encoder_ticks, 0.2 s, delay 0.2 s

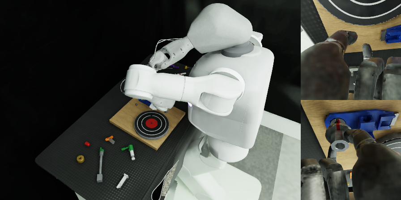R joints 90 -35 -22 79 -115 7 8, 484 -68 104, 0 3 -100, -78 -62 -2, 26, tips -42 -79 196, -39 -113 195, -21 -77 97, -3 -80 91, 17 -87 79. L joints 107 -24 -52 114 -114 -9 -23, 294 22 108, 10 4 -99, 55 -84 2, 19, tips -42 87 193, -41 112 193, -20 80 101, 0 82 92, 19 85 84. Camera -75 837 1086, 35 -61 -71, -86 -51 1
3068,1650,1797,2950,742,2123,2137,26,-42,-79,196,-39,-113,195,-21,-77,97,-3,-80,91,17,-87,79,3263,1775,1454,3341,754,1951,1786,19,-42,87,193,-41,112,193,-20,80,101,0,82,92,19,85,84

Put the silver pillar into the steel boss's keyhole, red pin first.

3048,1704,1790,2898,732,2114,2131,0,-42,-79,196,-39,-113,195,-21,-77,97,-3,-80,91,17,-87,79,3261,1773,1456,3341,752,1953,1788,19,-42,86,193,-41,112,193,-20,80,101,0,82,92,19,86,84
